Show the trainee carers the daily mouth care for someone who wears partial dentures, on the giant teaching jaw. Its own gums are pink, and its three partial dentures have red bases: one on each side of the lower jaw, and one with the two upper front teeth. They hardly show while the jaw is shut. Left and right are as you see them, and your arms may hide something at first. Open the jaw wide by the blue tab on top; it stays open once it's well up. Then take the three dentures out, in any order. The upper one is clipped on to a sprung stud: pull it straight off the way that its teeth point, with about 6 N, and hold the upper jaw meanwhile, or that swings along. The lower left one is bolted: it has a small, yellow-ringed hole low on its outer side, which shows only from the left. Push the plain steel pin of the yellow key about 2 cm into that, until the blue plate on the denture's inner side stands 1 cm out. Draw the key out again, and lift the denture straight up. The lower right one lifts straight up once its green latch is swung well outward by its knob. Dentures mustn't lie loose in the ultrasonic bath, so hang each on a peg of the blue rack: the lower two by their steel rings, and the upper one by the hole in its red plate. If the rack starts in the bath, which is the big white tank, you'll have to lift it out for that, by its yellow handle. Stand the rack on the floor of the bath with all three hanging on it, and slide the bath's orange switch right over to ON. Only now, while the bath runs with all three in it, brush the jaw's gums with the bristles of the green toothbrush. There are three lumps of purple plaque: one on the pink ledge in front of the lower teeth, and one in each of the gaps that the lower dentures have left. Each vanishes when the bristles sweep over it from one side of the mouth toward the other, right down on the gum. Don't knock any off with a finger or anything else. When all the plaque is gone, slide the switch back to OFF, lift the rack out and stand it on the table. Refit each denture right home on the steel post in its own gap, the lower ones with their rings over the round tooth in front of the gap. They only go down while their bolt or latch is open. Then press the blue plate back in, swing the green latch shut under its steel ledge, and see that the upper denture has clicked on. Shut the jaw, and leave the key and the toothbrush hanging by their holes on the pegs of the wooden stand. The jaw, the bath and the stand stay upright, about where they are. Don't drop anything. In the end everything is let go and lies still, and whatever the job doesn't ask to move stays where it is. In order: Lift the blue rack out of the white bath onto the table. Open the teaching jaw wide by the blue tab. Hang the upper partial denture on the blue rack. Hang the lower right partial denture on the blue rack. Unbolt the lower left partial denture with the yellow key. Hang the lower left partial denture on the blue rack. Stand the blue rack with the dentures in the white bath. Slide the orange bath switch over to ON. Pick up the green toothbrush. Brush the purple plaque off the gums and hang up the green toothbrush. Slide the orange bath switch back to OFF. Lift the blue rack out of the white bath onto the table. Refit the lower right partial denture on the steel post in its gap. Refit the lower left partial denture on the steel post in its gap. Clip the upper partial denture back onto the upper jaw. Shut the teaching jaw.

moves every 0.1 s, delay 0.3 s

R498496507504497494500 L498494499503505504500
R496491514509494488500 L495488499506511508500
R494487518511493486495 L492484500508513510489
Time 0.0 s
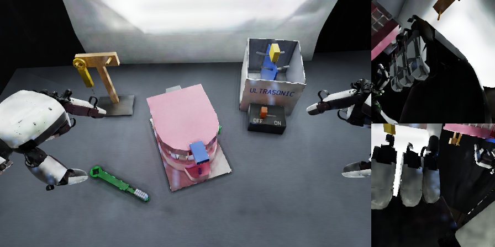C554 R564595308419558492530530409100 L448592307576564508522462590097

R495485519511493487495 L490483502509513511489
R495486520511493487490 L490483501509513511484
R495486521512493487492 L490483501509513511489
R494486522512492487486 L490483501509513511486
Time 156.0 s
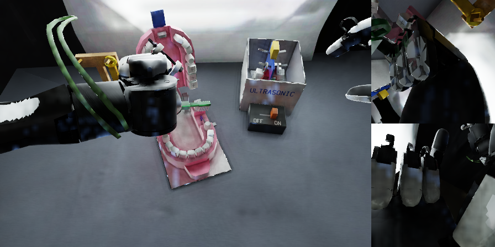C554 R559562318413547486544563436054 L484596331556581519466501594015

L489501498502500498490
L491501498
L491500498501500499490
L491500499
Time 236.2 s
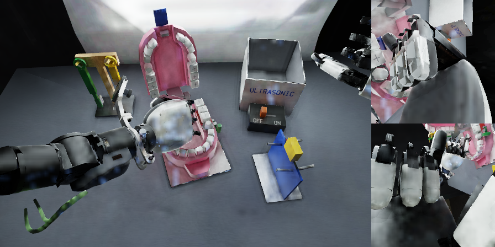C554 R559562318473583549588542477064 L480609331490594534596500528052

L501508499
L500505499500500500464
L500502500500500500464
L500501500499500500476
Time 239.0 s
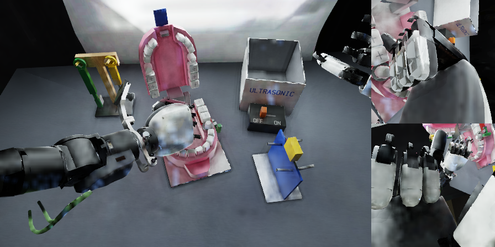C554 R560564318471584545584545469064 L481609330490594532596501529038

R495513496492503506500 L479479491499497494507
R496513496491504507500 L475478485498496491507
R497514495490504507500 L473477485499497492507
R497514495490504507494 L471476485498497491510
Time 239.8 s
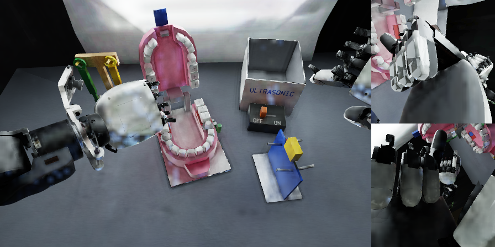C554 R559575316458587527568549446060 L468590319512596525591479536045

R498514497491505507500 L470476488497501493508
R498514496490504507495 L468477489496501494508
R498515496490505507495 L467476489495502494507
R499514498491505506500 L468477491495502495506
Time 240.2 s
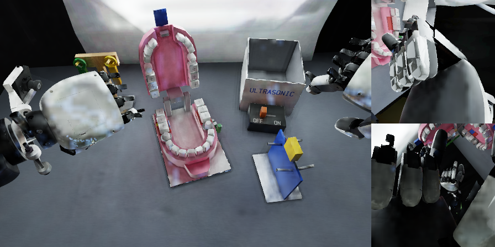C554 R558580315451585519559548435059 L459583312526595517588469537050

R498515496490505507500 L469477491494503495505
R498516496490505508500 L468477490493505495505
R498515497491504506500 L471479492495505496500
R498517496489505507495 L482487498
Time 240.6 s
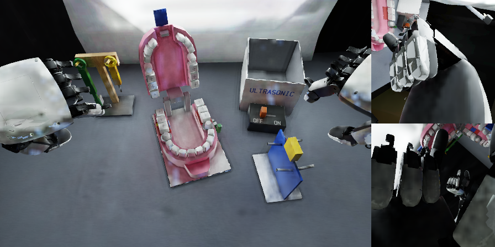C554 R558585314444582512549544425054 L449575307537593506585464538053

R498519496487507510495 L493495500
R498522495486507510495
R498522495486507510500
R498522495486507510500
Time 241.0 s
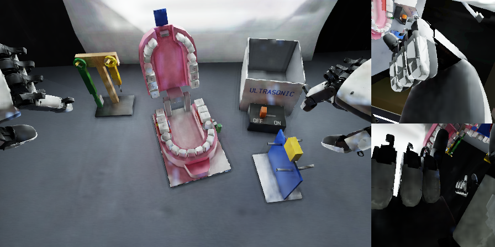C554 R557590312435576504537537415051 L441569305540592500586463536054

R498522495486507509500
R498521495487506508500
R498519496489505508500
R499516497491505506500
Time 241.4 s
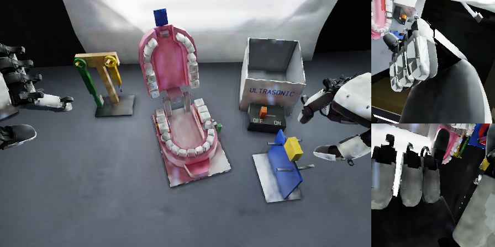C554 R557598311424565498524524406049 L441570305540592500586463535054

R499510498494503503500
R498508497495502503500
R499508498495502503500
R499510497494503504500
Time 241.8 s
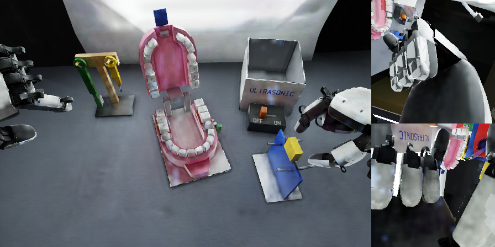C554 R557603310419558495516514402049 L441570305540592500586463535054

R499510497494503504500
R499510497494502504500
R499507498496501502500
R500505499
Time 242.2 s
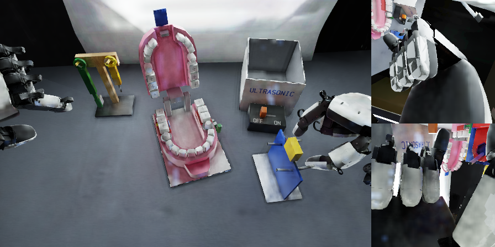C554 R556605309416553494511508401049 L441570305540592500586463535054

R499502499
hold
hold
hold
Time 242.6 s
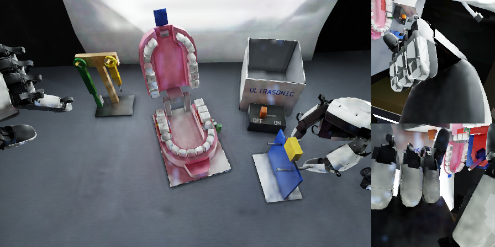C554 R556607309414551494510505401049 L441570305540592500586463535054

R493505498498501500500
R488507498497502500500
R484507497496501501500
R484506496497500502500
R487505497
R489504498
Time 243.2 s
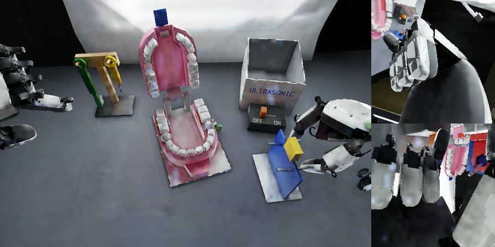C554 R554609309415552494508502400049 L441570305540592500586463535054

R491503498
R494502498500500501460
R496501499500500501460
R498500499500500500468
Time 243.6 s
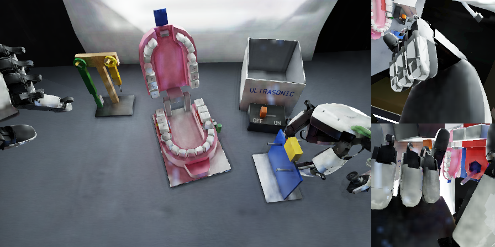C554 R551611309415552493508501400049 L441570305540592500586463535054

R498500499500500500472
R498500499500500501472
R498499499500500501472
R498496499
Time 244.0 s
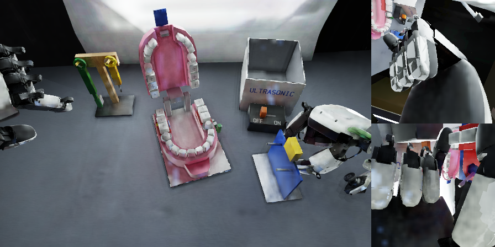C554 R550611309415552494508501400033 L441570305540592500586463535054

R499492499
R499493500
R500495501
R501497501
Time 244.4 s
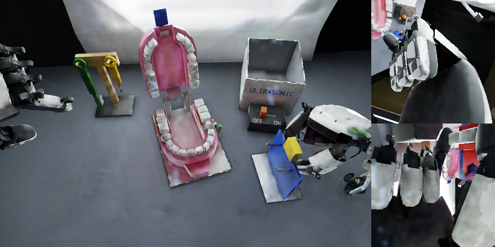C554 R549611308414551493508500400033 L441570305540592500586463535054

R501498501
R501498501
R501499501
hold
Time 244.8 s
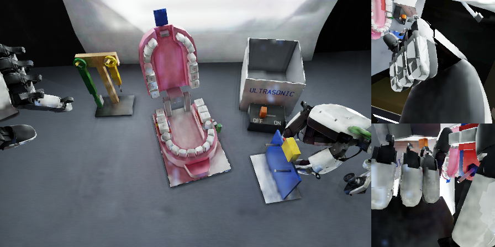C554 R549610308414551493508500400033 L441570305540592500586463535054

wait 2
R505498501
R509496502
R513496503
R516496503
R517496503
R517496503
R517496503
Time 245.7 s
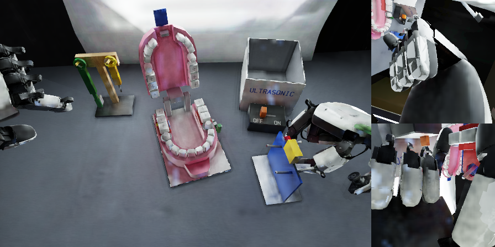C554 R552608308413550492509499400033 L441570305540592500586463535054

R517496503
R520495503
R522494504
R517481504505496494490
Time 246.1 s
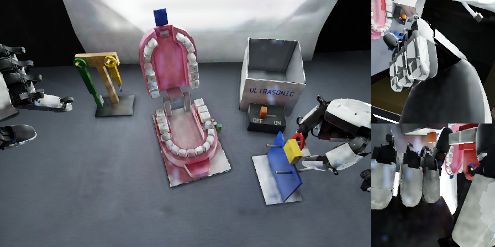C554 R557606308414550492508499400033 L441570305540592500586463535054

R510467504509493490490
R500457503512491490490
R494456501513490490490
R490461497513489490490
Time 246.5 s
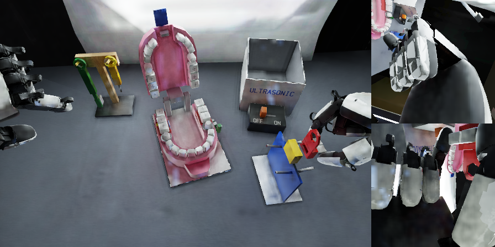C554 R562600309418556491514504401033 L441570305540592500586463535054

R487464495512489490490
R484470494512488491490
R481473494512488492490
R478479494511487492490
